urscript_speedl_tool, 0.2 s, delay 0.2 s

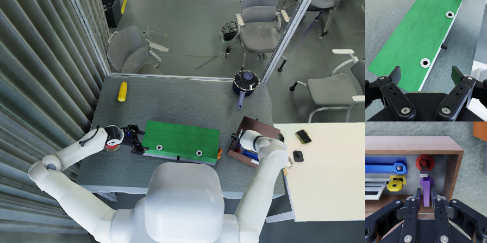R 350 1185 495, 12 96 24, -90 1 43, 22. L -174 1014 426, 59 79 19, 30 0 -95, 86. Camera 1273, 1 88 47, 100 -1 0

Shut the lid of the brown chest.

speedl(in_tool([-0.113, -0.051, -0.173, -0.02, -0.32, -0.01]), a=5) # right
rq_move(255) # right
speedl(in_tool([0.000, 0.000, 0.000, 0.00, 0.00, 0.00]), a=5) # left
rq_move(7) # left
